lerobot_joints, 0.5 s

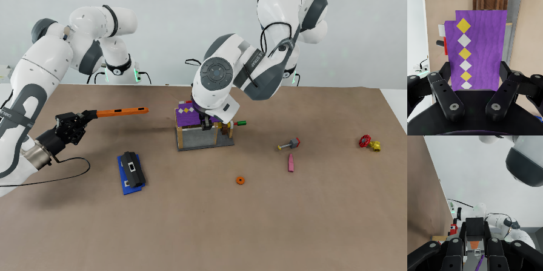R joints 0 62 -32 -56 58 22 116, 483 -396 172, -80 60 0, 0 0 100, 23. L joints -32 35 -9 -62 -14 77 -136, 479 -11 193, -47 -6 -88, 87 14 -47, 75. Camera 1073 -34 853, -60 3 -80, 2 100 3
{"right_j1.pos": -0.5, "right_j2.pos": 61.6, "right_j3.pos": -32.1, "right_j4.pos": -55.9, "right_j5.pos": 58.0, "right_j6.pos": 22.5, "right_j7.pos": 115.7, "right_grip.pos": 26, "left_j1.pos": -31.6, "left_j2.pos": 35.4, "left_j3.pos": -8.9, "left_j4.pos": -62.3, "left_j5.pos": -14.3, "left_j6.pos": 77.4, "left_j7.pos": -135.9, "left_grip.pos": 86}

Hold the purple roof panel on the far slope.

{"right_j1.pos": -0.5, "right_j2.pos": 61.6, "right_j3.pos": -32.1, "right_j4.pos": -55.9, "right_j5.pos": 58.0, "right_j6.pos": 22.5, "right_j7.pos": 115.7, "right_grip.pos": 0, "left_j1.pos": -31.2, "left_j2.pos": 36.2, "left_j3.pos": -9.2, "left_j4.pos": -63.1, "left_j5.pos": -14.9, "left_j6.pos": 78.9, "left_j7.pos": -134.1, "left_grip.pos": 40}
